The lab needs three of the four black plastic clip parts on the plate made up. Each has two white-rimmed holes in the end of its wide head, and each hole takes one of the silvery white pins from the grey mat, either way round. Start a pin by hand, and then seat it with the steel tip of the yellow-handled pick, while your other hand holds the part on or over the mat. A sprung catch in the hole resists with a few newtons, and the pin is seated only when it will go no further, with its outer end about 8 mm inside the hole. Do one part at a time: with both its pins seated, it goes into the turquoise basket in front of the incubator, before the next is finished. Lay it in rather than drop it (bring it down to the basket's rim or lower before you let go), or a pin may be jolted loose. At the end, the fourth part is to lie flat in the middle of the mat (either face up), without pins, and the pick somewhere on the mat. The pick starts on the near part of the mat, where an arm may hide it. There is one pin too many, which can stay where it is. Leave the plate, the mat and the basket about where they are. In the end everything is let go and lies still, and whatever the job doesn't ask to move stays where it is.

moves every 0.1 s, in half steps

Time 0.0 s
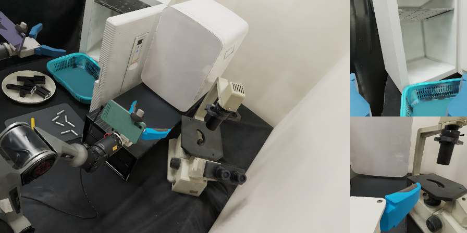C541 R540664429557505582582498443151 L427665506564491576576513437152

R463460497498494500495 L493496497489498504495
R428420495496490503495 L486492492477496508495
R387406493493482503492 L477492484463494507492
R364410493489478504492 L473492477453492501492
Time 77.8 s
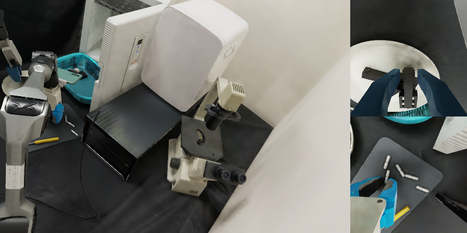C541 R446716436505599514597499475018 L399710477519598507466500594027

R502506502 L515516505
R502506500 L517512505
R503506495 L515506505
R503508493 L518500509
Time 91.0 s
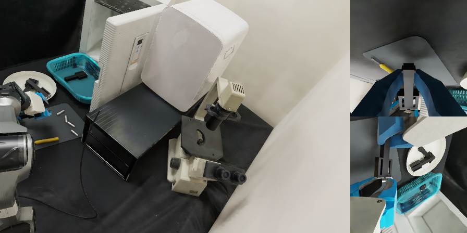C541 R442695432507579561448450570018 L421707423568573495487519597015

R541462511499528516500
R557464534496556533500
R554480547495588550500 L496502501
R541500543493604558500 L496502501
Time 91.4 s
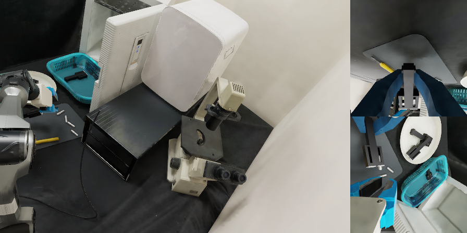C541 R448692436512582556481446582018 L422707423568573495487519597015

R526514532492614565500 L498502498
R523518526492618565500 L498504498
R521518523494622562500
R518518521495622560500 L498502500
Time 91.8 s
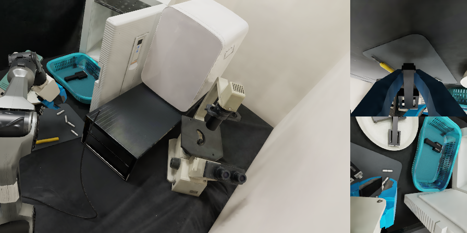C541 R451696442515589543550456574018 L422707423568573495487519597015

R516520517497624558500 L498502500
R513522516497624558500 L498502500
R504526511498624555500 L498502498
R497530507498624555500 L498502498
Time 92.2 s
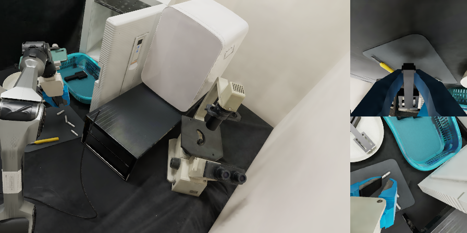C541 R451701445513594531595479523018 L422707423568573495487519597015

R486538503499616549500 L498502498
R478544500501610547500 L498502500
R482544499500576531500 L498502500
R488542500497544517500 L498502500
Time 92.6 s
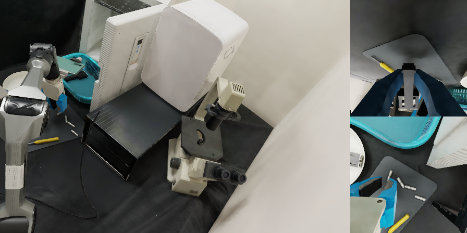C541 R448709445509597524596499471018 L422707423568573495487519597015

R496522501497520507500 L498502500
R499508504499510504500 L498502500
R499492506503506504500
R501488504502504502500 L498502498
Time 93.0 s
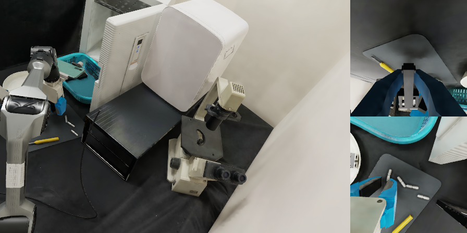C541 R447712445508597522595499468018 L422707423568573495487519597015

R503488504 L498502498
R503488504
R502488502
R502490502
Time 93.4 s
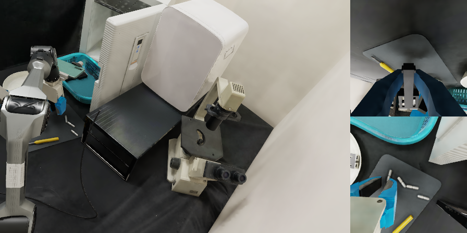C541 R447712445508597522595499467018 L422707423568573495487519597015

R502490500
R504490499
R504490499
R504490499 L498504498
R502490500
R502490500
R502492502
R502490502
R502490502
R504498501500506502500
R507504503498508502500
R507512503498508502500
R506518501496508501500
R506518501496506501500
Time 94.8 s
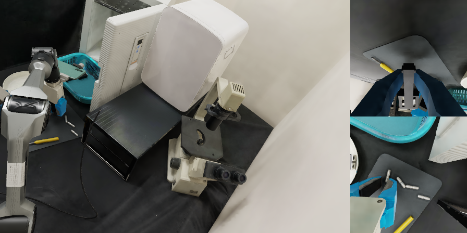C541 R447714445509598520594499465018 L421707423568573495487519597015

R504512501
R504510501
R505508503
R503508504
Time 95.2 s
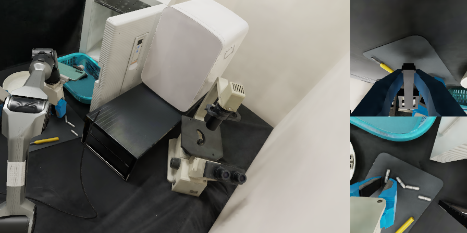C541 R447716445509598519594498465018 L421707423568573495487519597015

R503508504
R505508503
R505504503
R505504503
R505504503
R505504503
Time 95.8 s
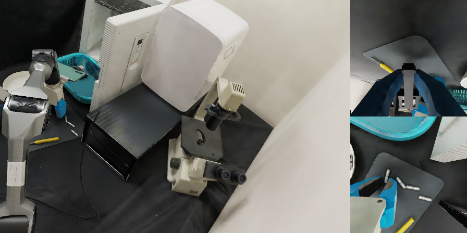C541 R447717445509598519594499465018 L421707423568573495487519597015

R504504501
R502504502
R502504502500500500500
R502504502
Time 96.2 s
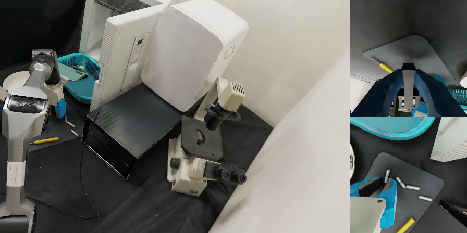C541 R447717445508598520593499464018 L421707423568573495487519597015

R502504502
R502504502500498500500
R502504502
R502504502
R502504502
R502504502
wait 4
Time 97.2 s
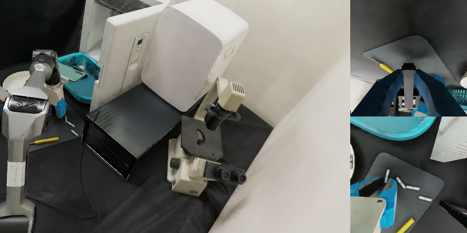C541 R447717445508598520594499465018 L421707423568573495487519597015

R500502502500500500495
R500502502500500500495
R502502500500500498493
R504502499500500498495
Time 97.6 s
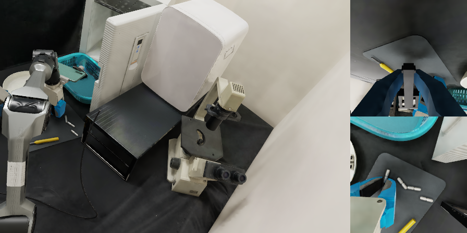C541 R447717446507598520594500465010 L421707423568573495487519597015

R506502497500500498495
R506500497498500498495
R506500497498500498495
R507500495497500496495
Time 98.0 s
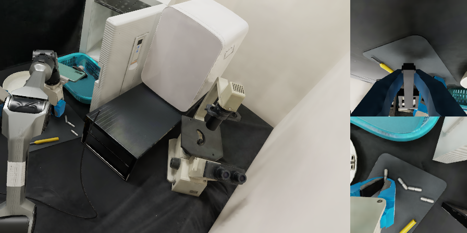C541 R446717446507598521594501465006 L421707423568573495487519597015

R509500494497500496495
R509500494497500496495
R507500495497500496506
R507500495
R507500495
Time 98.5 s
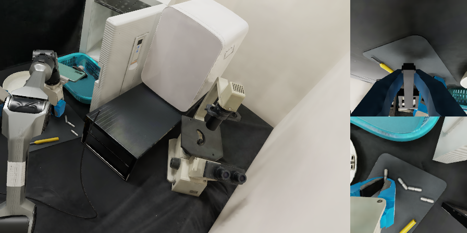C541 R446717446507598521594501465006 L421707423568573495487519597015

R509478494500500498500
R511454494504500497500
R525430493504466487500
R539406493504432477500
R541402492506400466500
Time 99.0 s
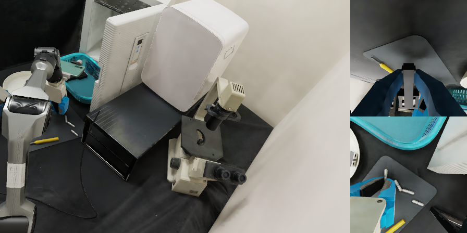C541 R451711446509597523599495486006 L421707423568573495487519597015

R537412491507386460500
R526428487508380456500
R519436490511378453500
R512436488513378449500
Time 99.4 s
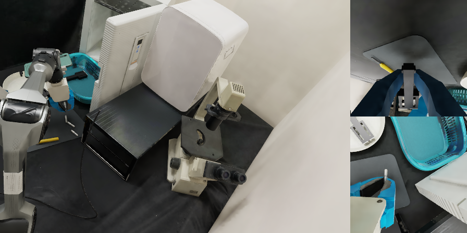C541 R456703443511594532583473549006 L421707423568573495487519597015

R506434487516380446500
R499434482518382444500
R496434478521382441500
R487432474523384437500
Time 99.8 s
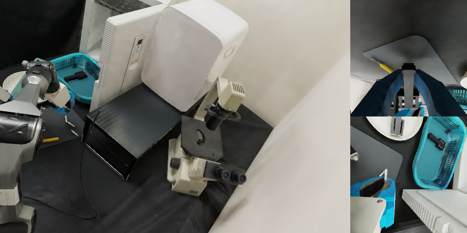C541 R459697438511588546527452584006 L421707423568573495487519597015

R480432471524384434500
R470430459523398441500
R464430448522412447500
R454456460518444468500
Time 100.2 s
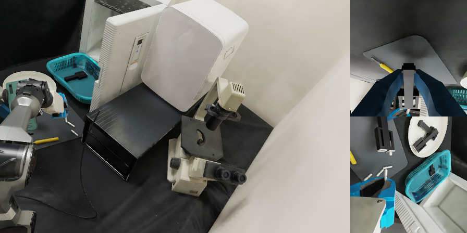C541 R457690430508580559465446577006 L421707423568573495487519597015

R449482477513470485500
R463488497509488496500
R478482504508496499500
R487474507506498501500
